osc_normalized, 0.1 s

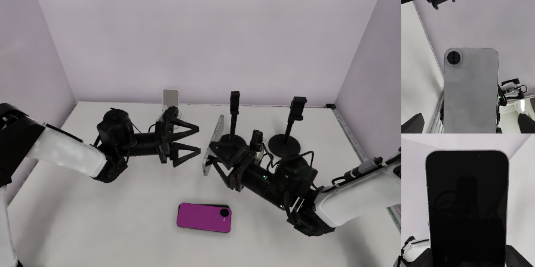R 269 -27 220, 59 80 7, 24 -9 -97, 71. L 306 25 227, 6 -100 6, -24 4 97, 93. Camera -170 4 676, 75 1 -67, 2 -100 1

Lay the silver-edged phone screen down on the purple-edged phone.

[0.000, 0.000, 0.000, 0.000, 0.000, 0.000, -0.05, 0.003, -0.033, 0.012, 0.003, -0.006, -0.011, -1.00]
